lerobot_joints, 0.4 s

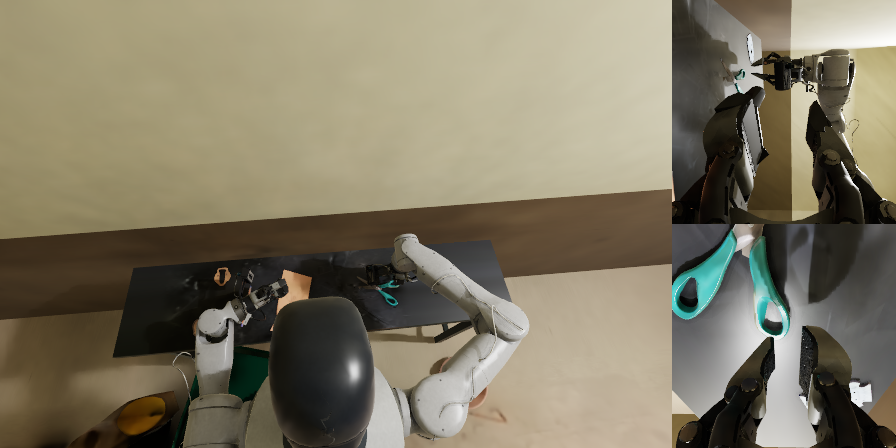R joints 1 -33 -2 -98 -15 -47 80, 414 -281 43, 0 0 -100, 100 1 0, 19. L joints 92 -74 -98 -111 -18 9 -63, 387 127 149, 47 -88 -2, -1 -2 100, 30. Camera 51 -32 1182, 47 -3 -88, -8 -100 -1
{"right_j1.pos": 0.9, "right_j2.pos": -32.7, "right_j3.pos": -1.6, "right_j4.pos": -98.1, "right_j5.pos": -14.8, "right_j6.pos": -47.2, "right_j7.pos": 80.2, "right_grip.pos": 16, "left_j1.pos": 92.3, "left_j2.pos": -74.1, "left_j3.pos": -97.6, "left_j4.pos": -111.3, "left_j5.pos": -17.9, "left_j6.pos": 9.4, "left_j7.pos": -63.4, "left_grip.pos": 25}

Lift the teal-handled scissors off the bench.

{"right_j1.pos": 5.5, "right_j2.pos": -32.7, "right_j3.pos": -8.1, "right_j4.pos": -97.9, "right_j5.pos": -16.1, "right_j6.pos": -47.6, "right_j7.pos": 75.5, "right_grip.pos": 15, "left_j1.pos": 91.8, "left_j2.pos": -74.5, "left_j3.pos": -97.0, "left_j4.pos": -110.6, "left_j5.pos": -18.3, "left_j6.pos": 9.8, "left_j7.pos": -63.5, "left_grip.pos": 24}
